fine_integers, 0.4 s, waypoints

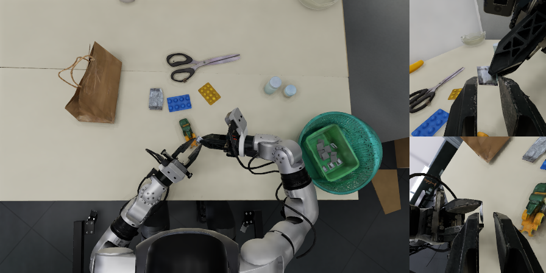R 276 -42 126, 15 93 -35, 62 -36 -70, 11. L 266 -18 122, 74 -67 7, -65 -73 -22, 17. Camera 163 4 855, 17 -6 -98, 0 -100 6
27570,-4163,12631,-18937,-5545,-5882,1061,26578,-1834,12239,17059,-8846,19875,1743

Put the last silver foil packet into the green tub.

27495,-3843,13184,-18796,-5638,-5934,0,26512,-1904,12302,16981,-8845,19880,1048
